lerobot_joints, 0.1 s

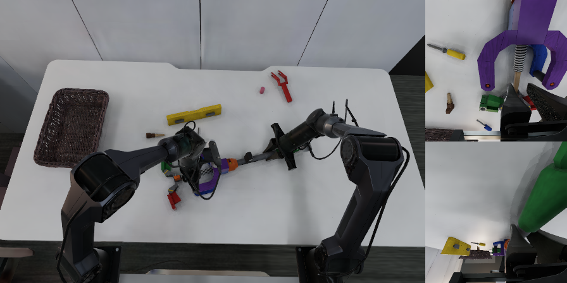R joints -2 124 -68 36 53 46, 336 -207 21, -12 52 -85, -97 -26 -2, 21. L joints -43 118 -72 1 52 30, 259 66 52, -5 6 -100, -96 -27 3, 33. Camera -9 15 903, 41 -3 -91, -1 -100 3
{"right_j1.pos": -2.2, "right_j2.pos": 123.7, "right_j3.pos": -67.8, "right_j4.pos": 36.5, "right_j5.pos": 52.7, "right_j6.pos": 45.9, "right_grip.pos": 21, "left_j1.pos": -43.3, "left_j2.pos": 118.4, "left_j3.pos": -72.0, "left_j4.pos": 1.4, "left_j5.pos": 52.4, "left_j6.pos": 30.4, "left_grip.pos": 33}

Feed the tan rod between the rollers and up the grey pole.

{"right_j1.pos": -2.2, "right_j2.pos": 123.7, "right_j3.pos": -67.8, "right_j4.pos": 36.5, "right_j5.pos": 52.7, "right_j6.pos": 45.9, "right_grip.pos": 0, "left_j1.pos": -42.0, "left_j2.pos": 112.7, "left_j3.pos": -69.8, "left_j4.pos": 0.5, "left_j5.pos": 53.5, "left_j6.pos": 32.6, "left_grip.pos": 32}
